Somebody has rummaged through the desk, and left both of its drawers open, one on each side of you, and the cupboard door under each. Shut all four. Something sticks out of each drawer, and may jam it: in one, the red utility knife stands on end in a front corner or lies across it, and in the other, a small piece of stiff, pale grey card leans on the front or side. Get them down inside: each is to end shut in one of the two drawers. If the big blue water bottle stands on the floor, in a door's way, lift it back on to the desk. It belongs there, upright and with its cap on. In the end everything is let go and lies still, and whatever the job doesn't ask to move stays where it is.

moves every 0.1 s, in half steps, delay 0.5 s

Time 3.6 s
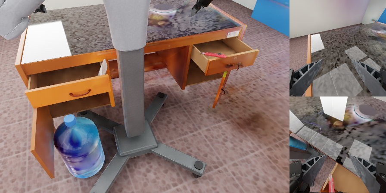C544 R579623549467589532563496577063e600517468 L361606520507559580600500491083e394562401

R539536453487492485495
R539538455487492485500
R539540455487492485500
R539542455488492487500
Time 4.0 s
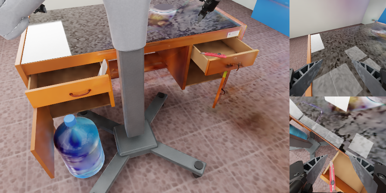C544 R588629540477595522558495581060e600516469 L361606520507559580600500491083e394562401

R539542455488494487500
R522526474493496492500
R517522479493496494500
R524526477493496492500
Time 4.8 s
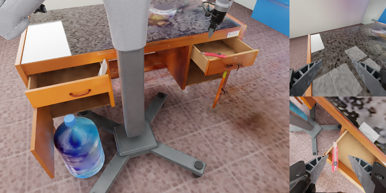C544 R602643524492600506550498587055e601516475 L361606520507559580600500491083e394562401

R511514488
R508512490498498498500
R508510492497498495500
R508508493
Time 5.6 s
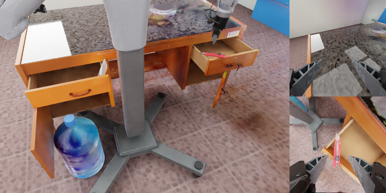C544 R607649518499600501547499588055e601518478 L361606520507559580600500491083e394562401

R503504497
hold
hold
hold
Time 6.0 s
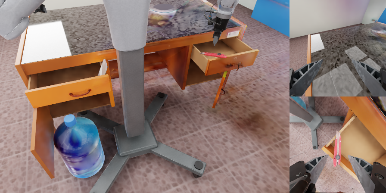C544 R608650517500600501546500589055e601518479 L361606520507559580600500491083e394562401

hold
R500528500498504500492
R500554500498506500492
R496538501
R494534501500500500500
R498540502502504500500
R496540499
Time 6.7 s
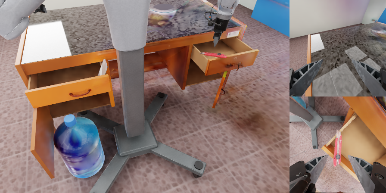C544 R609653517500600500548500588051e601520481 L361606520507559580600500491083e394562401

R498524502
R498520502
R500520500
R498520498
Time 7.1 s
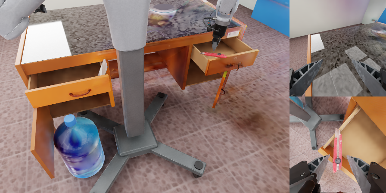C544 R609661516500600500550500586047e601525487 L361606520507559580600500491083e394562401

R498518498
R500514500
R500512500
R500510500
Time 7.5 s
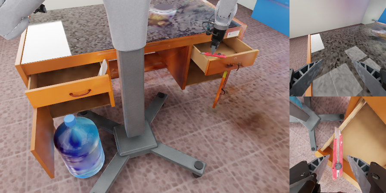C544 R609666517500600501550500586047e600528491 L361606520507559580600500491083e394562401

R498512500
R500512500
R498506500500500500460
R500502498500500500460
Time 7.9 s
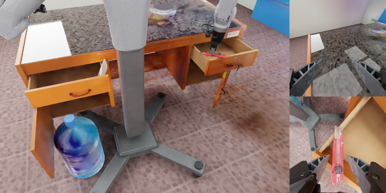C544 R609669517500600500550500587047e600531494 L361606520507559580600500491083e394562401

R500500498500500500467
R500500498498500500470
R500500498498500500470
R500500500500500500470
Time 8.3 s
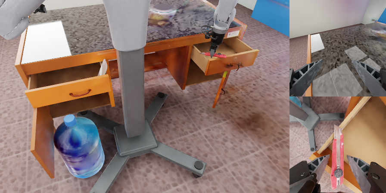C544 R609671517500600500550500587033e599532496 L361606520507559580600500491083e394562401

hold
hold
hold
hold
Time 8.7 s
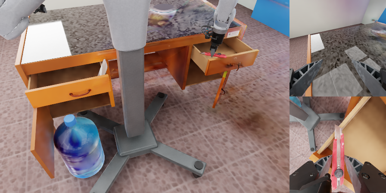C544 R609671517500600500550500587031e599532495 L361606520507559580600500491083e394562401

R506478520503500505490
R514456540504500509490
R525466563508502508490
R527486572509502506490
R522512566505500505490
R517530563505500505490
R510552537
R505566515
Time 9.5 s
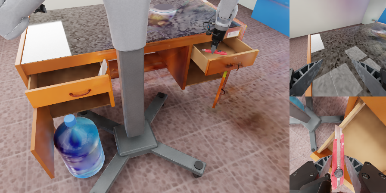C544 R611666523495600502550501587031e599531495 L361606520507559580600500491083e394562401

R500572502
R498574498
R499570494
R498568491
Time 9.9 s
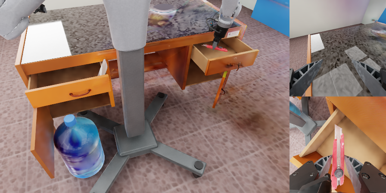C544 R615671535491599507551499586031e596539503 L361606520507559580600500491083e394562401

R497556493
R495546493
R497524493500498500518
R497510495500498500518
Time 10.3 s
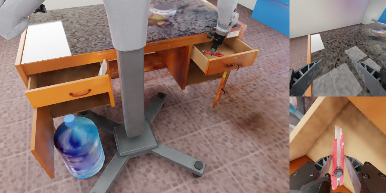C544 R615684536491599506551499586031e588553510 L361606520507559580600500491083e394562401

R500500500500500500515
hold
hold
hold
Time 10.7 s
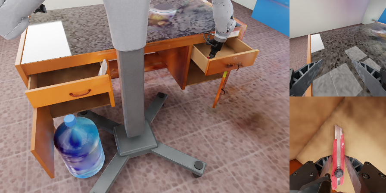C544 R615693535491599506550499587033e583564510 L361606520507559580600500491083e394562401

hold
R500474500
R502448500
R507408508
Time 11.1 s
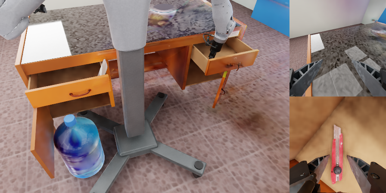C544 R615693535491599506550499587048e584562510 L361606520507559580600500491083e394562401

R506386510
R505422513506504501500
R503470513505504503500
R500496502
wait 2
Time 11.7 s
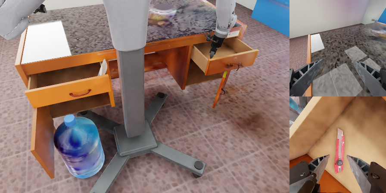C544 R615678534492600503548501588048e590550510 L361606520507559580600500491083e394562401

hold
R502472482509500498500
R500444465517500498500
R501442449525504499491
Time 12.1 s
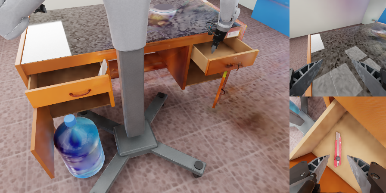C544 R615675535491599505550500587048e595540504 L361606520507559580600500491083e394562401

R502454445529504500491
R499472428527502500485
R501486422527502498489
R498494418527500498484
R498496418527498498488
R494500415525498499485
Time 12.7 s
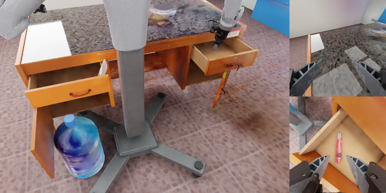C544 R614665527492597522548484586040e599531494 L361606520507559580600500491083e394562401

R490504416523496499490
R491522420523494499491
R487540419520494500495
R482566424514494501494e451654479
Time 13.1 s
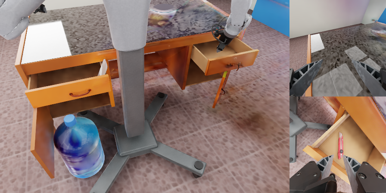C544 R615662514495589546548462579020e600531492 L361606520507559580600500491083e394562401

R482582433508494502500
R489564477508498500500
R479554502504496501500
R479528532e504500491
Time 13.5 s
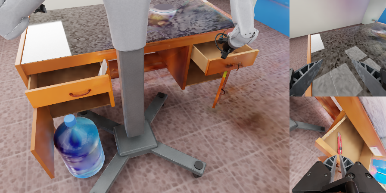C544 R617662504497575566547443567002e594549500 L361606520507559580600500491083e394562401

R476510544e517472506
R491494559
R487494569
R480494584506502501500
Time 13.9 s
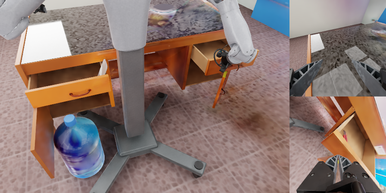C544 R615675499496571570545439565000e587568496 L361606520507559580600500491083e394562401

R479494585506502501500
R480494584506502499500
R478492583506502499500
R478492583e509470514
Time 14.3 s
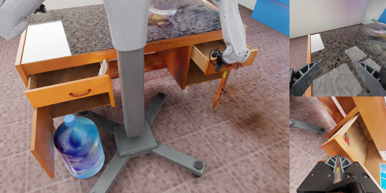C544 R610677507494573568544441567000e589565498 L361606520507559580600500491083e394562401

R478492583
R478492583
R478492583
R486492556
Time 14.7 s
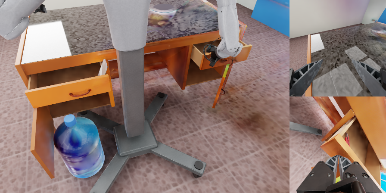C544 R605677521495572569544440567000e590559503 L361606520507559580600500491083e394562401

R487492550
R488496546
R484494552
R487494538
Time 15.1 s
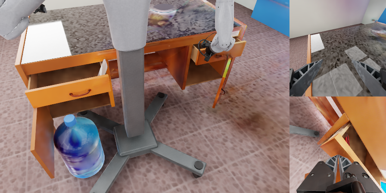C544 R601677535495572569544440567000e590555505 L361606520507559580600500491083e394562401

R491494531
R492496529
R489496530
R490496526
